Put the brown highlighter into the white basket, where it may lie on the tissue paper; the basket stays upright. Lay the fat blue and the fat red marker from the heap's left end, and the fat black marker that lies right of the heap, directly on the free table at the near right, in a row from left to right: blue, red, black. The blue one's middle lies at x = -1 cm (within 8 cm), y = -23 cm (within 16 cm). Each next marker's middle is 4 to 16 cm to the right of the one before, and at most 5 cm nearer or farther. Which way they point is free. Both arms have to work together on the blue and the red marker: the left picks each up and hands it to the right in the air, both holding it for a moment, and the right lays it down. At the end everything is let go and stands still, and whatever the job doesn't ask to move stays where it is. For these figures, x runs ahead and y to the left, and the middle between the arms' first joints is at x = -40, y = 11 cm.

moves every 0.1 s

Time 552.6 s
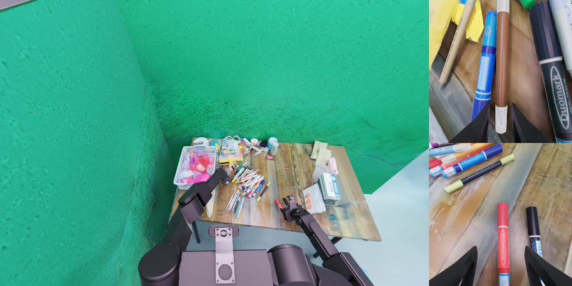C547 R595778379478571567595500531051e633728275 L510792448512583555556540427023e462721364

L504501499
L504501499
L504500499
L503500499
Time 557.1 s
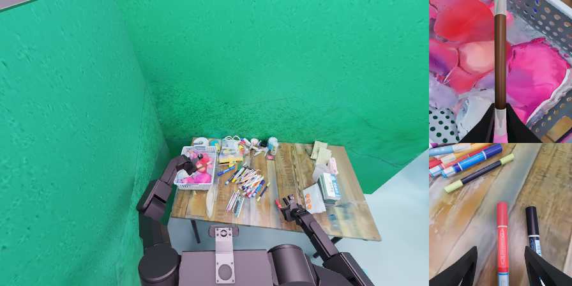C547 R596778378478571567595500531051e633728275 L462765438524593529555511418012e414715357

L488521496
L489518497
L490515497
L490514497
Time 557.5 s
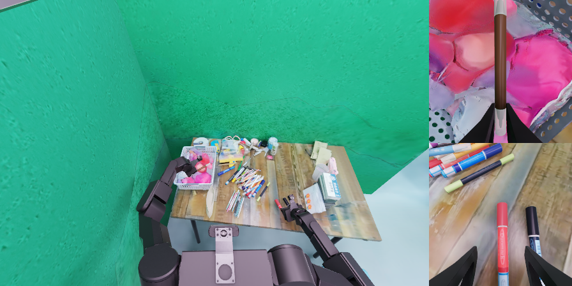C547 R596778378478571567595500531051e633728275 L460769438524593529556511418012e414716356

L491515496
L491515496
L491515496
L492512497
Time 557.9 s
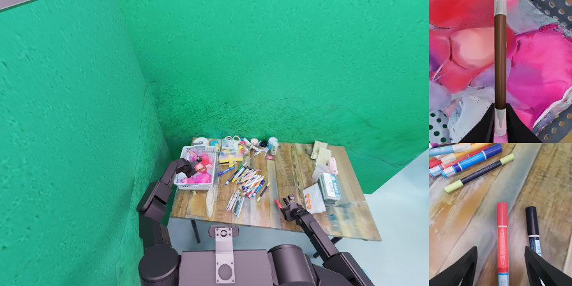C547 R596778378478571567595500531051e633728275 L459772438524593529556511418012e414717356

L493509497
L494508497
L494507497
L493507497
L493507497
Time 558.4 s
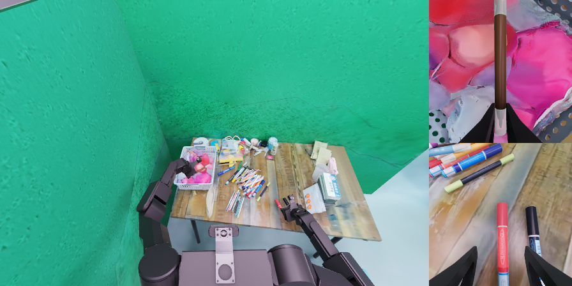C547 R596778378478571567595500531051e633728275 L459772438524593528556511418012e414717356

L495506497
L496504499
L496501500
L497500500
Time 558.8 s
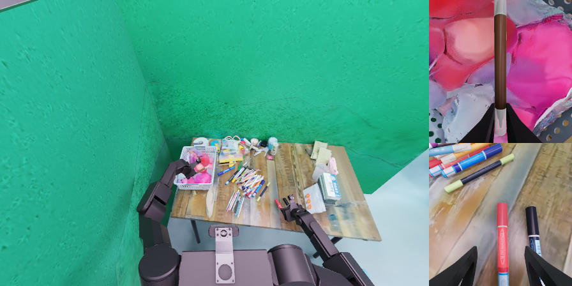C547 R596778378478571567595500531051e633728275 L458774437523593528556510418012e414717356

hold
hold
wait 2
L500499500501500499514
L501499500501500499514
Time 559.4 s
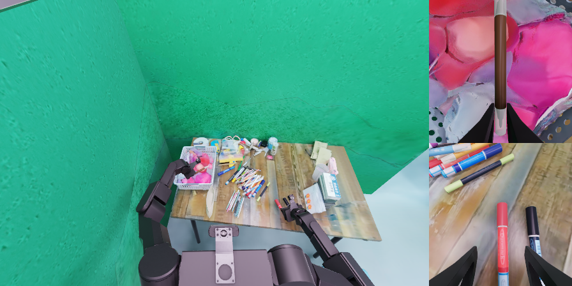C547 R596778378478571567595500531051e633728275 L457774437523593528557510418018e414717356

L500500499500501500511
hold
L502499501
L503498501
L504490501
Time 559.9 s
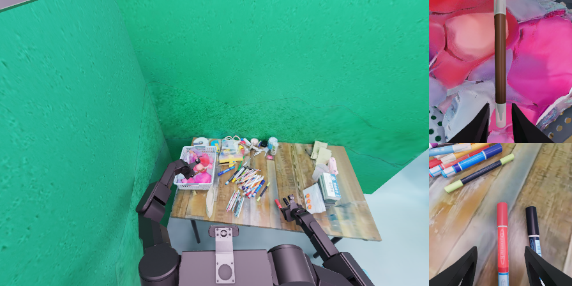C547 R596778378478571567595500531051e633728275 L457774437523594527556510418023e413717355

L506483501
L516464502503501499500
L524447505505501499500
L535453508510504500500
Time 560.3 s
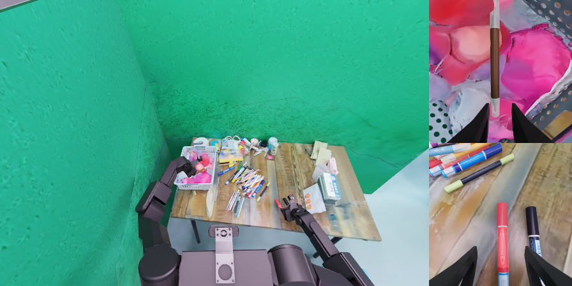C547 R596778378478571567595500531051e633728275 L461765437520594528557512419023e414717356

L540468510514504502500
L544483505512505504500
L538491499507506502500
L537496500507505503500
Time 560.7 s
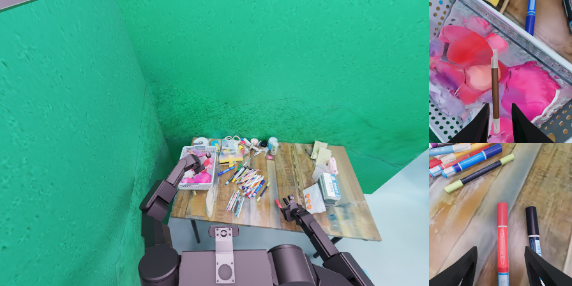C547 R596778378478571567595500531051e633728275 L473758440516590541554527420023e418717358

L535499503510503505500
L543500500511504504500
L539500496507505502500
L538500496506506502500
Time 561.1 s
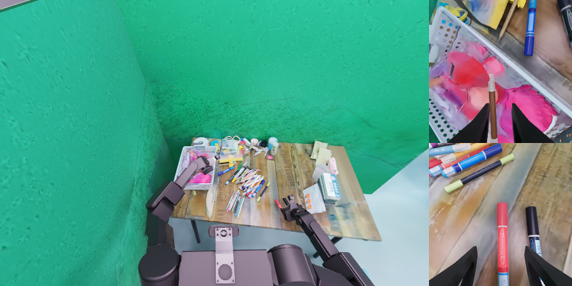C547 R596778378478571567595500531051e633728275 L484758442512584553550541423023e425719360

L535499503510504504500
L542500501510504505500
L537500497506504502500
L535504498506504502500
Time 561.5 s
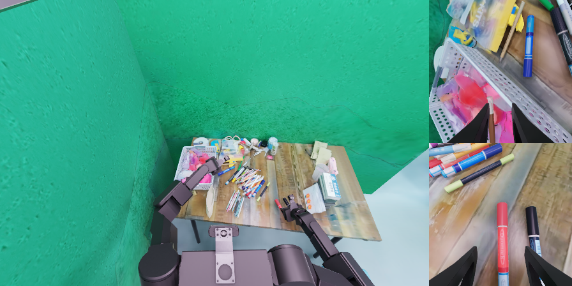C547 R596778378478571567595500531051e633728275 L497757444509577563545554428023e433720362

L533506502509503505500
L539511501509504505500
L533511498505503503500e527509501
L518523500501501502500e521511498
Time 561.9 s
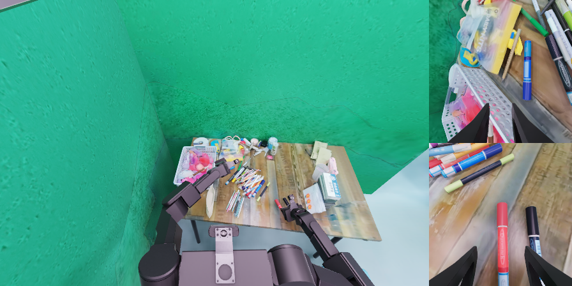C547 R596778378478571567595500531051e633728275 L510758444509568572538565434023e443721363

L510533506501500501500
L507541508501498503500
L506531502500499503500
L508529498
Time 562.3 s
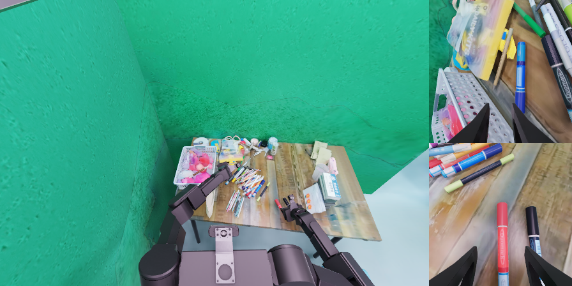C547 R596778378478571567595500531051e633728275 L513769447508566574537567436023e449724362

L502527503
L498531504498498502500
L499529501498499502500
L500523500
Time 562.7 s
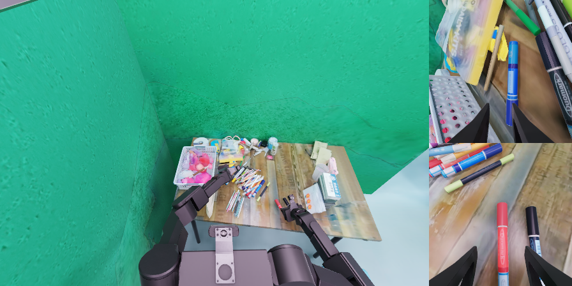C547 R596778378478571567595500531051e633728275 L513778449508566574538567436023e454726362

L500517500
L499515501
L500512502
L499511502
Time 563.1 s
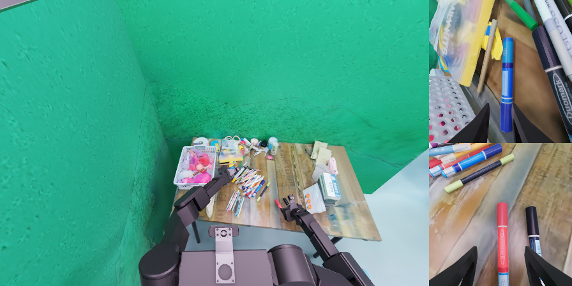C547 R596778378478571567595500531051e633728275 L513782450508567574538567436023e456726362

L498509503
L499507503
L499505503
L500503503
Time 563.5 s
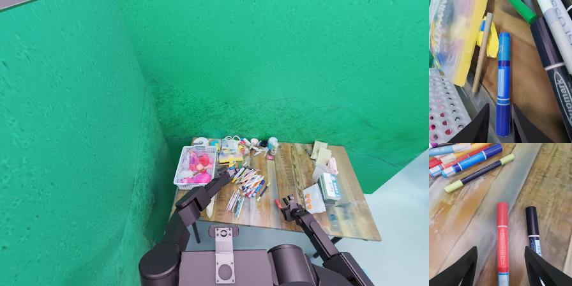C547 R596778378478571567595500531051e633728275 L512785450507567573538566435023e458726362

L500502502
L501500502
L502498502
L502497501
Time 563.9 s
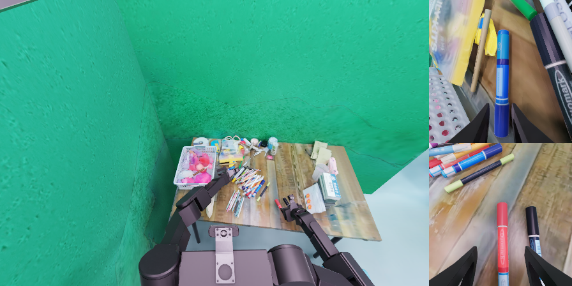C547 R596778378478571567595500531051e633728275 L511786450507568573538566435023e458726362

L502497501
L503497502
L503497502
L501497502
L499497502
L499498502
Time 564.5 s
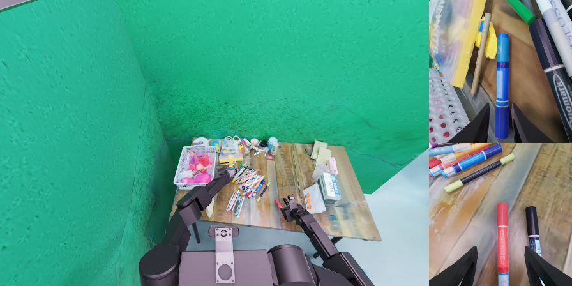C547 R596778378478571567595500531051e633728275 L512786450507567574537567435023e459725362

hold
hold
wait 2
L499502501500502500500
L498503503500504500500
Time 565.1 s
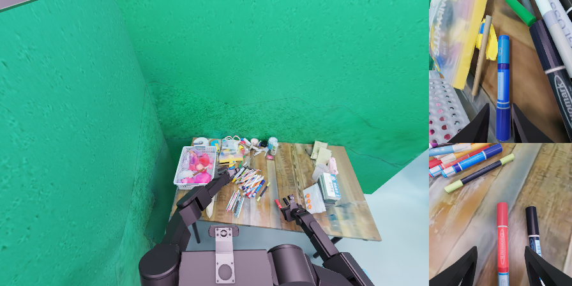C547 R596778378478571567595500531051e633728275 L513786451509567574536567435023e459725362

L495505503
L493505504500501501500
L496505502
L497504502
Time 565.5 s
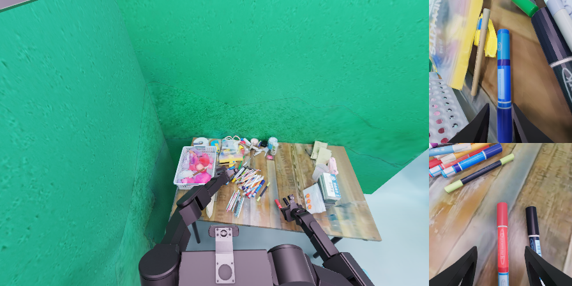C547 R596778378478571567595500531051e633728275 L510788452510567574534567434023e459724362

L500503501
L501503501
L502502500
hold
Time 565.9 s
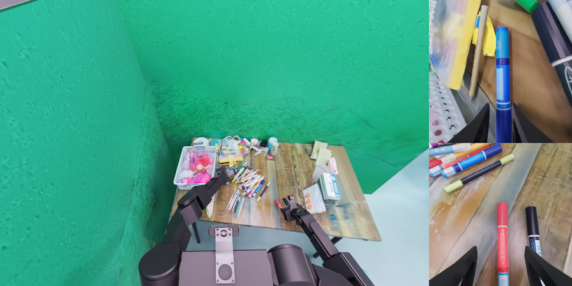C547 R596778378478571567595500531051e633728275 L510789453510567573534567434023e460724363

hold
hold
hold
hold
hold
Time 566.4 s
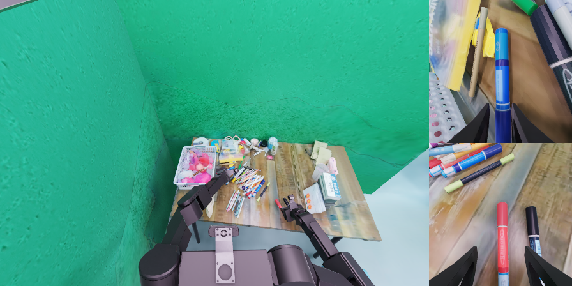C547 R596778378478571567595500531051e633728275 L511789453510567573534567434023e461724363

hold
hold
L499501501
L499502501
L498502502
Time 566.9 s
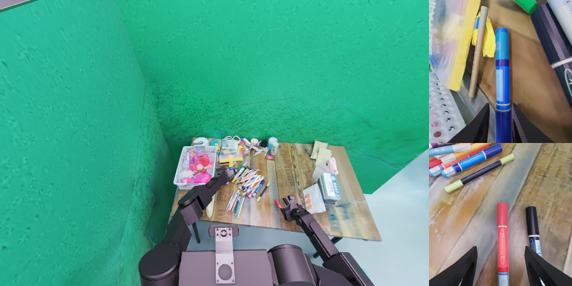C547 R596778378478571567595500531051e633728275 L510789453510567573534567434023e461724363

L499503502
L499503502
L498503501
L498503501
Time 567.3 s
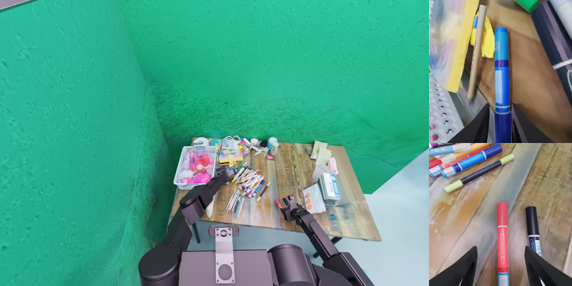C547 R596778378478571567595500531051e633728275 L510790453510567573534567434023e463723363

L498503501
L499503500
L500503500
L499503501
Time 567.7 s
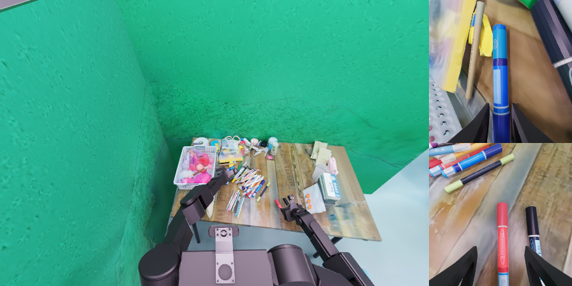C547 R596778378478571567595500531051e633728275 L510791454510567573534567434023e464723363

L499503501
L498503500499499500494
L498502499499499500494
L499502499
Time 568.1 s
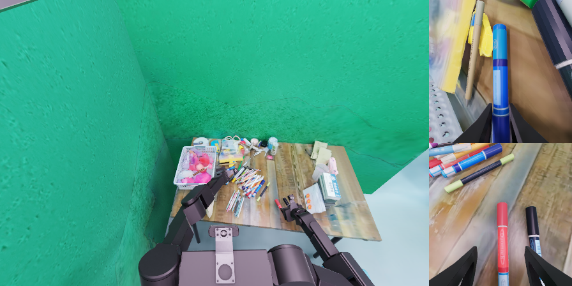C547 R596778378478571567595500531051e633728275 L510791454510567573534567434018e465722363

L499501500
hold
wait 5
R497499502501497500500 L500501500500500500482
R494497504501495500500 L500501500500500500482
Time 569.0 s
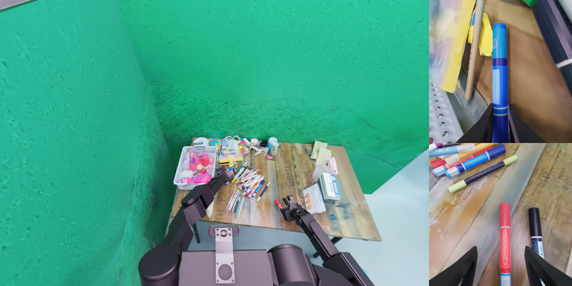C547 R594777378476571566594500534051e633728276 L510791454510567573534567434015e465722363

R489492512500491499500 L500499500500500501485
R484487519501487499500 L501497500500500501485
R482482525502485500500 L503493501500500500485
R481485524500484499500 L506489501
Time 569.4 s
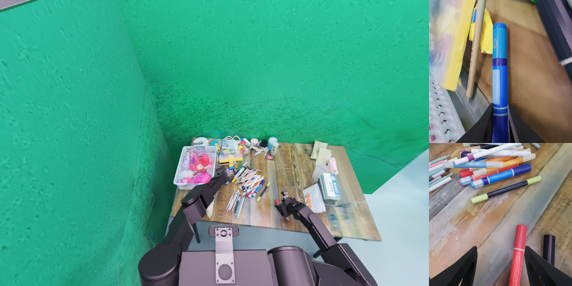C547 R585772384463571560584499554051e634727284 L509791454508568573534567434015e465722363

R491491518501491499500 L506490501
R489490518501490500490 L510482502501502498490
R481492517499484500490 L508475503
R488488521502491500495 L507476505503501498490
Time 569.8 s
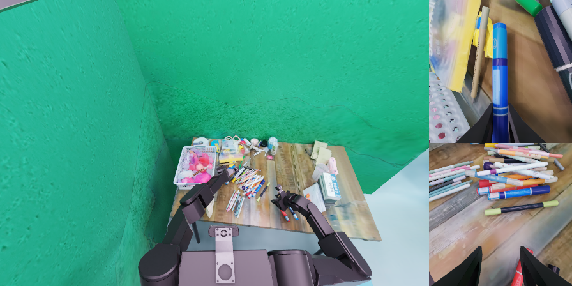C547 R580767390453571553573497569041e634726295 L511787454508569572533567433015e463722363

R489489520502493501500 L508469501503502497490
R478495514499486501500 L508465494
R480491519500489502500 L509467495502503497490
R484488521501491501500 L516472485502508497490
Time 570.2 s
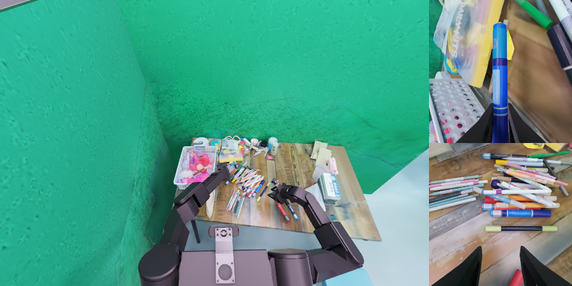C547 R574763395446571545560496580041e631725305 L512777452508568573532567433015e455721364

R483494516500488501500 L520473475501512498490
R478491519501488502500 L519474473502513497490
R479489520500489502500 L519484468501514498490
R479490519500488501500 L521490462500516498490
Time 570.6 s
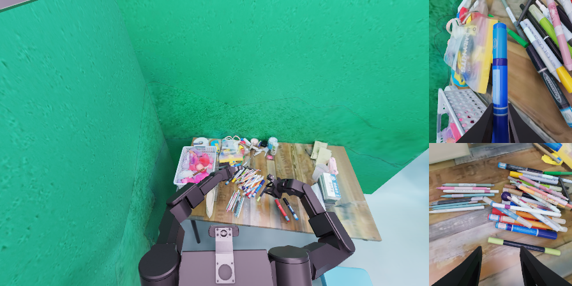C547 R568760400438571534544496590041e628724316 L518768443521567571522567430015e446722363

R480490520500488501500 L520490461501516499490
R479490520500488501500 L519490462501515499490
R479490521500488501500 L519489461500515499490
R479490520500489501500 L518491463500515499490
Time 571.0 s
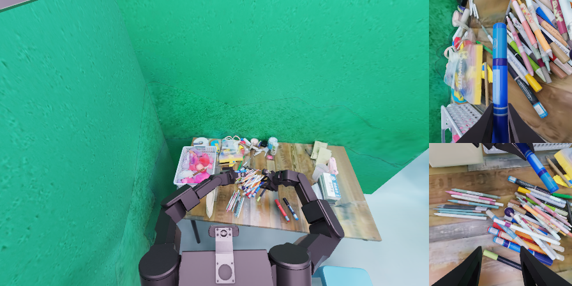C547 R561756406433571522526495596041e622722328 L524763431534567566508568427015e440723362

R485493514500494501500 L512495474500510499490
R488495511500495501500 L508497478500507499490
R489496508499493500500 L508497478500508499490
R485494512500494501500 L508498477499508499490
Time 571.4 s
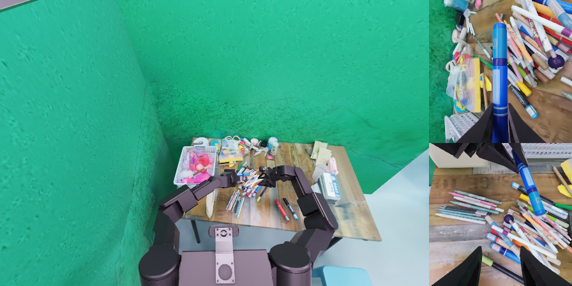C547 R558754409432571516518495598041e618719335 L527760425541566563501568427015e437723362

R485492511501495501500 L508499479499507500490
R489496508500496500500 L507499482500506500490
R491497507500497500500 L505499485500505500490
R492498506 L503500489500504500490
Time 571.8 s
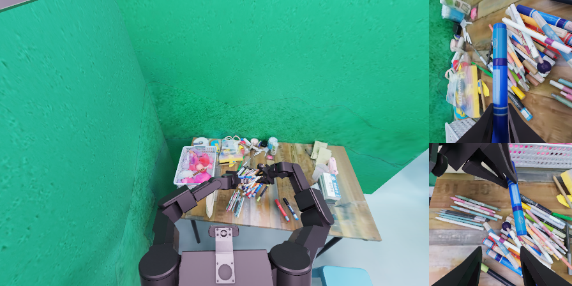C547 R556752411430570513514495599041e616718339 L529759421544566560497569427015e436723361

R491499505500497500500e495491510 L503500489500503499490
R491498505500496500500e495489512 L503499488500504499490
R493496507500497499500 L504499486499505500490
R492496507 L503500487499504500490
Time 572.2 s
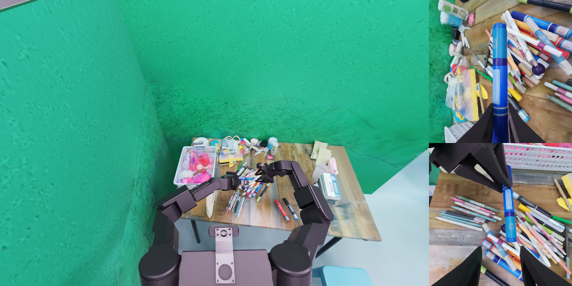C547 R555751413430571511511495599041e615715342 L530759418547567558494568427015e436722361

R491499504 L503499491
R492499502 L501500493
R494498502 L500501494
R494498502 L500501494
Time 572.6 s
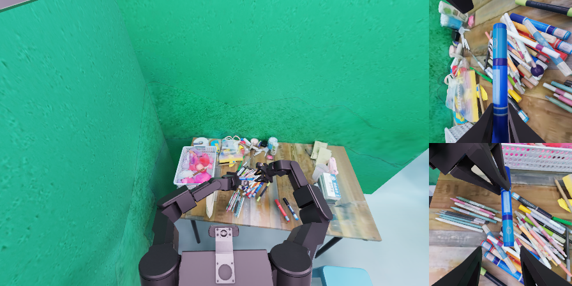C547 R554751413430571510510495599041e614715343 L530759418547566558494568427015e436722361

R495499502 L501500494
R497499501 L501500494
L501501495
L500501497
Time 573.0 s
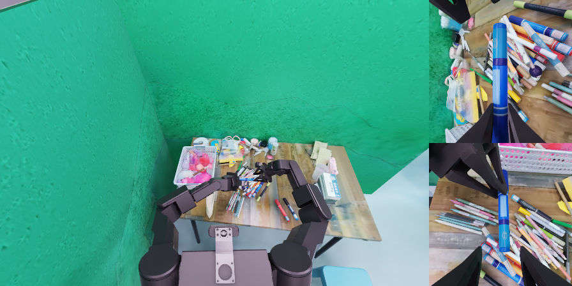C547 R553751413430570510510495599041e613715343 L531758417548566558493568427015e435722361

L500502498
L500502499
L500502499
L500502499
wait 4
R497502501500499500500
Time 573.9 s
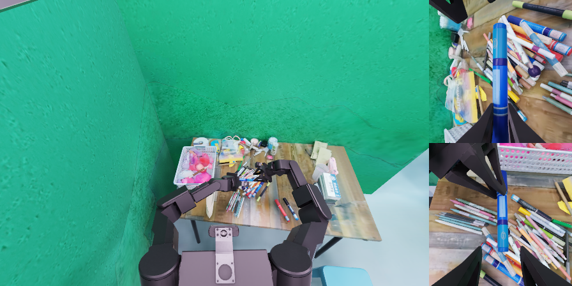C547 R553751413430571510509495599041e613715344 L531759416548566558493568427015e435723361

R494505502
R486511504500499501500
R480515503500498503500
R478518502499499504500
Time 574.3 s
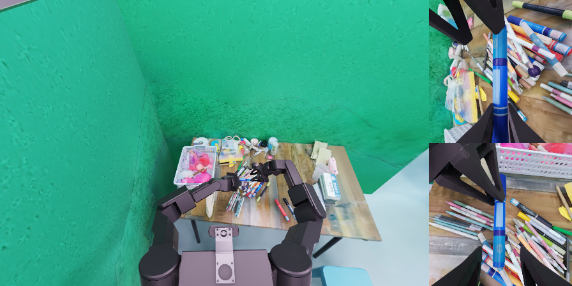C547 R547754415429570509507493600041e609717346 L531759416548566558493568427015e435723361

R481522500e490508504
R487517499e496501503
R495514497
R497505501
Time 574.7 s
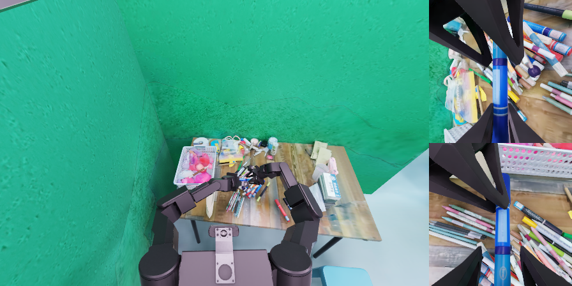C547 R543760415428569508507495600041e607719347 L531759416548566558493568427015e435723361

R496503500
R496503500500500500460
R498502500500500500460e501497501
R498502499500500501475e502496501
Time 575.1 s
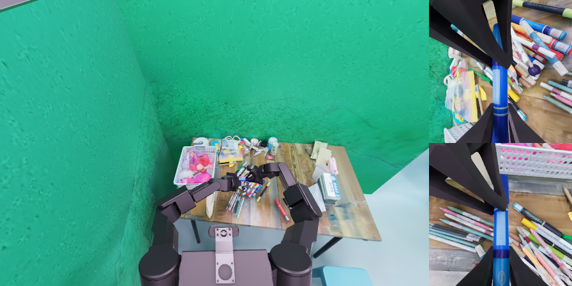C547 R541761416428569509508495600016e606719347 L530759416547567558493568427015e435723361

R501501498500499500484
R502500498500499499484 L502499499
R502499499500499499484
R501499499
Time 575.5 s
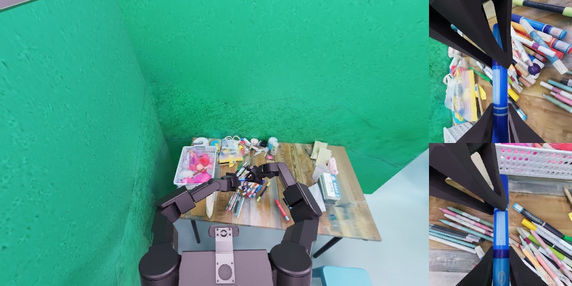C547 R541761416428569509507495600016e606718348 L530759416547566558493568427015e434723361

hold
L501499501500500500521
L501499501500500500521
L500499501501500500518
